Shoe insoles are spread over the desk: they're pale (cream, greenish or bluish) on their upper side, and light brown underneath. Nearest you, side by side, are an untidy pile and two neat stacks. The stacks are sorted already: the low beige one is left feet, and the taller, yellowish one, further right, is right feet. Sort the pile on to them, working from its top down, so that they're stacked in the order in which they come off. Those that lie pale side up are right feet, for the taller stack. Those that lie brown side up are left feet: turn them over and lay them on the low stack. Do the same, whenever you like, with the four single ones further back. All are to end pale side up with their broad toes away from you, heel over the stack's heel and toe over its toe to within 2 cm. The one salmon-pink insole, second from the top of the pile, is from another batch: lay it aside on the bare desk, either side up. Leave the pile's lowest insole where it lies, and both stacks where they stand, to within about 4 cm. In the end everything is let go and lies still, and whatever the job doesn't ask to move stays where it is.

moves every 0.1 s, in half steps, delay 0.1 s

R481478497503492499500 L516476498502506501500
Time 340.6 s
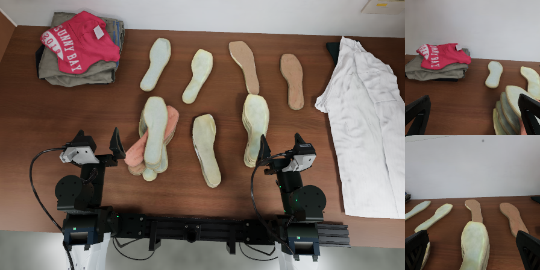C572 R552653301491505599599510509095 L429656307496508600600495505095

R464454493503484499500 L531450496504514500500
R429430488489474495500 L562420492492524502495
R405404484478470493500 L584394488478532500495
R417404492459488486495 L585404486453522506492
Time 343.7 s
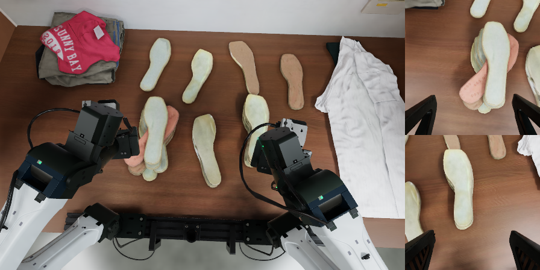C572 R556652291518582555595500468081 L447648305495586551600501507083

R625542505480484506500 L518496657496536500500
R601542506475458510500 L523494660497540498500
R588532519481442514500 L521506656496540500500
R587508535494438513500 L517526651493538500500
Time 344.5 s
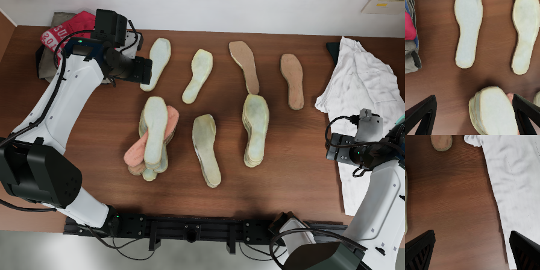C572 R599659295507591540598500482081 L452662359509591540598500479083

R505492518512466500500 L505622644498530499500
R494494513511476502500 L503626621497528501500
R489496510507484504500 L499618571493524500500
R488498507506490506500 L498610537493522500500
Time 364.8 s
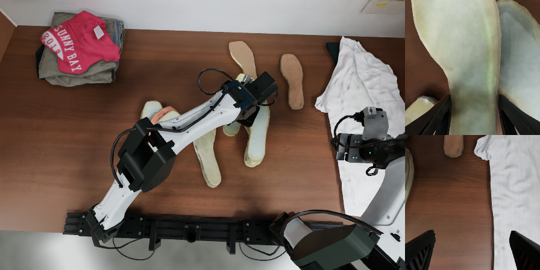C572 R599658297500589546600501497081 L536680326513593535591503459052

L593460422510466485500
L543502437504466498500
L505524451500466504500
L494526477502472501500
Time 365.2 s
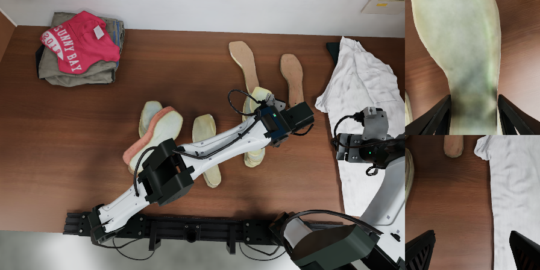C572 R599658297500589546600501497081 L546682313508593536595504468052

L497520501506478494500
L507508512509486489500
L511504509507492490500
L507496504504496493500
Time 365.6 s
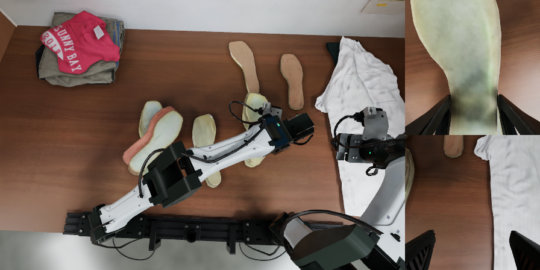C572 R599658297500589546600501497081 L547687312505592539597503478052

L502494501
L500494500
L500494500
L499494502
L498494499
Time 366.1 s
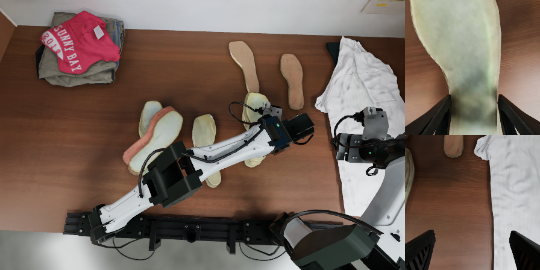C572 R599658297500589546600501497081 L548687313506592539598502479052

L498492499
L498492499
L498492499
L498492499
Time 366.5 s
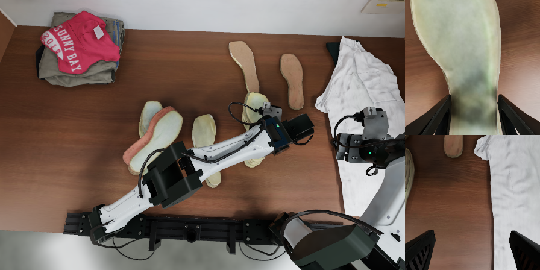C572 R599658297500589546600501497081 L548687313507591540598502479052

L498492499
L499494497
L499494497
L503488499499500497529
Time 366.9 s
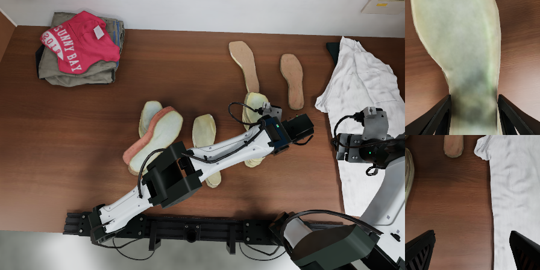C572 R599658297500589546600501497081 L548687313507591540598502479052

L506484502500500496529
R489500510500494500500 L517460506504500491516
R477500521500490500500 L525438509504500486500
R452500552497482501500 L533402515507500481500
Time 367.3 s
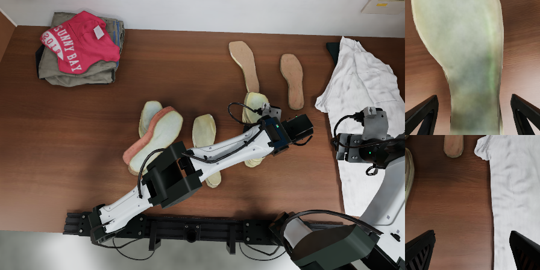C572 R599658297500589546600501498081 L547687312506592540598503479079

R434502576497478501500 L542372520511500476500
R427500605497486501500 L468370505502496489500
R431494622498494499500 L392382490492492502500
R432490635 L321420482484484492500
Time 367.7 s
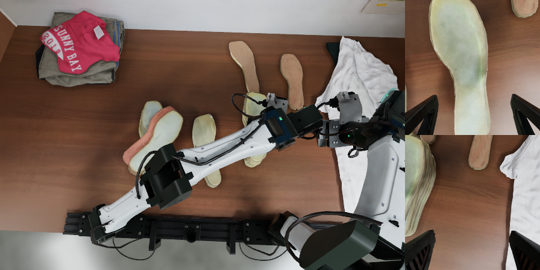C572 R586659310492589544599502514081 L545673312507591540598501480079

R435492637497510498500 L296442487482478469500
R438498636497514498500 L320474498484476437500
R438504636497514498500 L363498506487476413500
R436530628492514497500 L390514505488482401500
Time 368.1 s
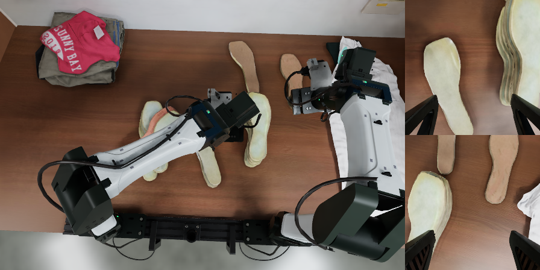C572 R571660336491590542599502517081 L509667313526589538596473498079

R432556623489512498500 L396518499486486400500
R430590624491510496500 L409506494485490398509
R429610628493508496500 L422496488485496398509
R431610636500506496500 L442484479486504400510
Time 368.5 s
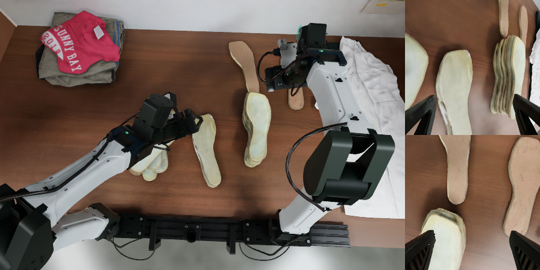C572 R559670354491592538599503517081 L490672317557568546573432510086

R434600643505506496500 L455476473486512403507
R448570621509506497500 L471464472488518411500
R460548598509506497500 L477462473488522419500
R480522556505508496500 L487460472490526434500
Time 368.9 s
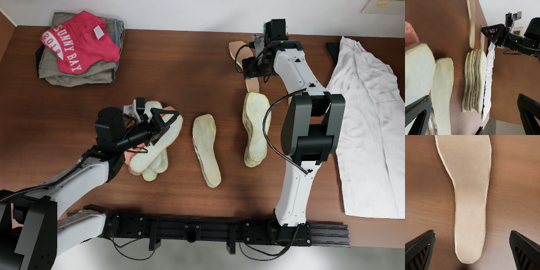C572 R547688374491592538599502517081 L478668319580531551532405508094

R492510531502508497500 L491456473491526447500
R500506512498506496500 L502450475499526461500
R500508507 L506450480501522472500
R500510507 L507472485496518483500
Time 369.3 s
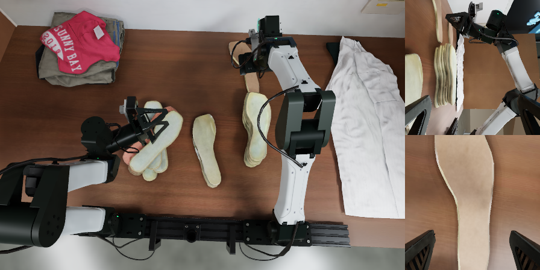C572 R546688379492591540599502514081 L476658316590503544504400499094

R498512506 L503488492494512491500
R498512506 L501498498493508496500
R500512507
R498510503 L499496502
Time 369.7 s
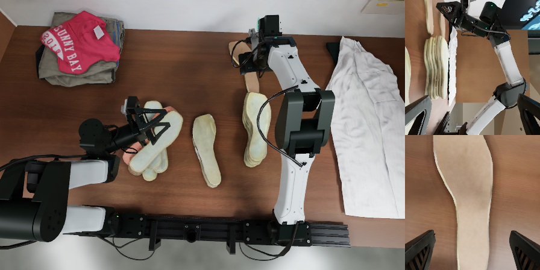C572 R546689379493592539599501514081 L477657315591501541500400503094

R498506503 L500496504
L500496504
L500494504
L500492507
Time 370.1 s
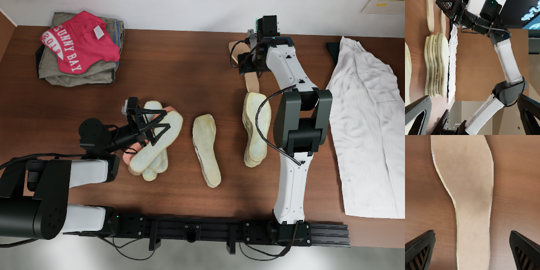C572 R546690380494592539599500514081 L476658314592501539500400504094

L500492507
L500494507
L501496503
hold
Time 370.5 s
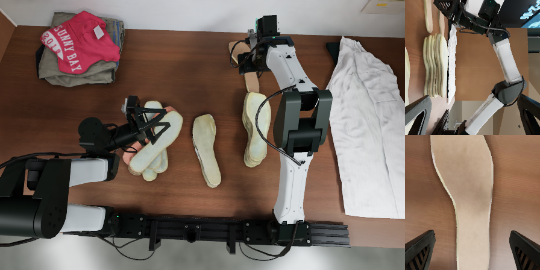C572 R546690380494592539599500513081 L476657315592501539499400503094

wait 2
R502508494
R503518488496500500500
R503538481493500500500
R506560473491500499500
R505570477493498500500
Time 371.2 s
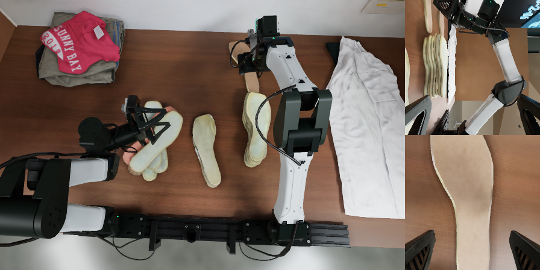C572 R546691380494592539599500513081 L476657315592501539499400503094

R505566482494498501500
R504550491497498501500
R505540492
R505530492497500501500
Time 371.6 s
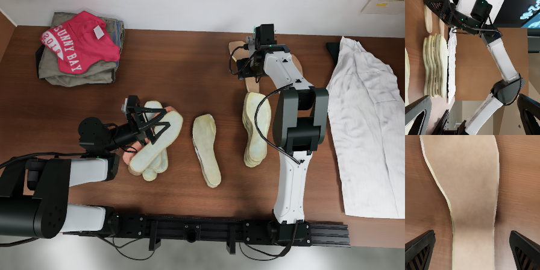C572 R546698380494592540599500513081 L476657315592501539499400503094

R504524491
R505518489497500501495
R504518486497498501495
R504520486497498501490
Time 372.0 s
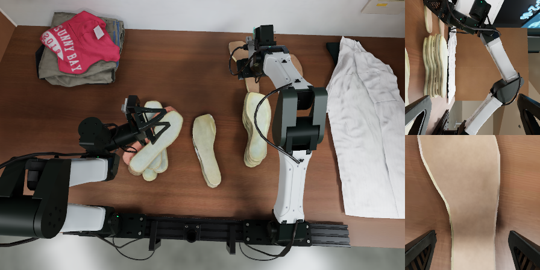C572 R546698381494591541599500513077 L476657315592501539499400503094

R505520484496498500490
R505518484496500500490
R505510489497500501490
R504504493498498499490
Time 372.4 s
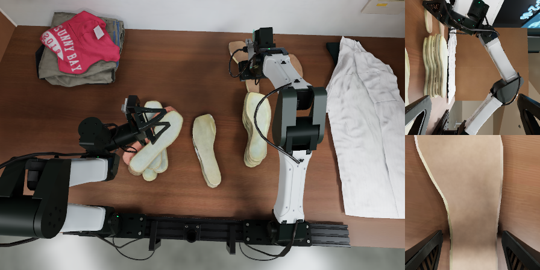C572 R546701379495592540599500513063 L476657315592501539499400503094

R502500497500498500490
R500500496498498499490
R500500496498498499490
R500500496498500499490
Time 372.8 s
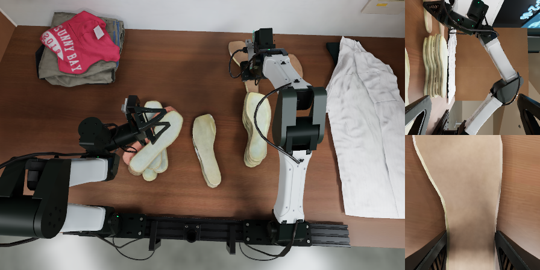C572 R546701379494591540599500514051 L476657315592501539499400503094

R500500496498500499495
R500500496498500499495
R500500496498500499495
R500500496500500500505
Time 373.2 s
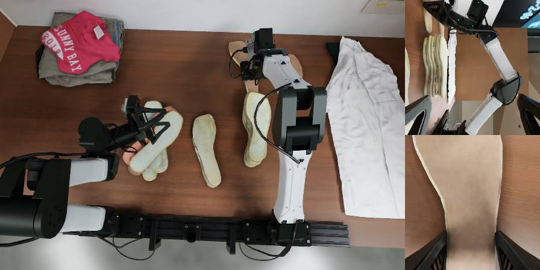C572 R546701379494591540599500514051 L476657315592500539499400503094

R500500496
hold
hold
hold
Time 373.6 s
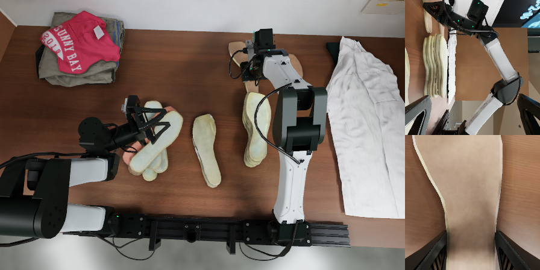C572 R546701379494592540599500514051 L476657315592500539499400502094

hold
R500490504
R501482510504500500500
R500454519507500500500
R499430523512500500500
R498388537518500502500
R497350548523500501500
R495304563532500502500
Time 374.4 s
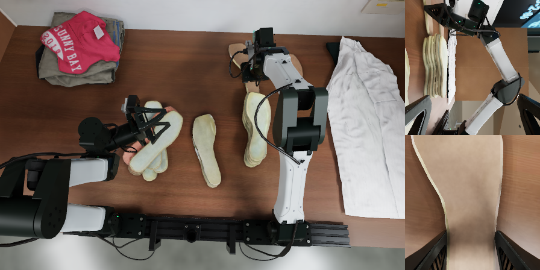C572 R546699376495594535599500514051 L476657315592500539499400502094

R495272573539500502500
R498284537530502505500
R498310499517502506500
R481376426494504520500
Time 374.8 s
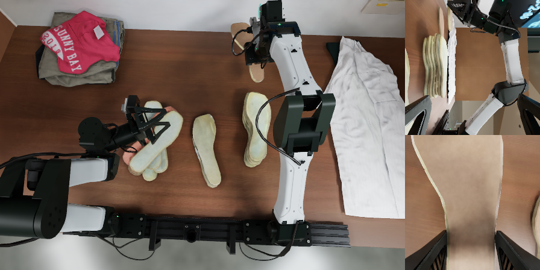C572 R546676379494592538599500515051 L476657315592500539499400502094

R462420378480508535500
R428454353480512561500
R400472364487520582500
R376482375494524598500
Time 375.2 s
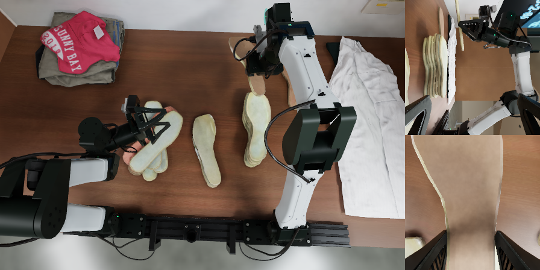C572 R541669358481595525598517511051 L476657315592500539499400502094

R363484373491524606500
R355484371486522610500
R352484368482520612500
R354476384479516610500
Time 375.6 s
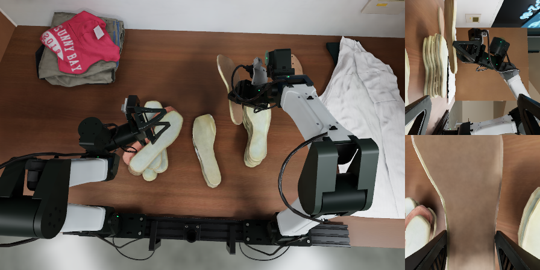C572 R524674337443576532580560500051 L476657315592500539499400502094

R363470395474514607500
R385456423474512595500
R404452435469510585500
R429442459472508573500
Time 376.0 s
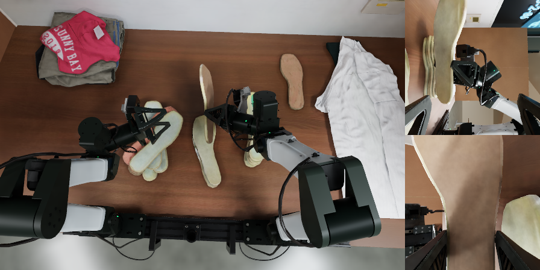C572 R502670322414531540535594503051 L476657315592500539499400502094

R444448476474508562500
R468452494480508549500
R483446508488510540500
R494460517490510527500
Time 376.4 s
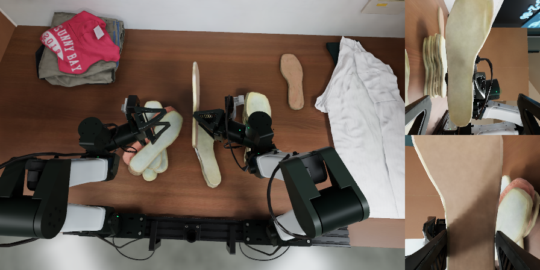C572 R495661318409508541510599503051 L476657315592500539499400502094

R495480516489506514500
R494492513490504508500
R493492510496502507500
R492490509
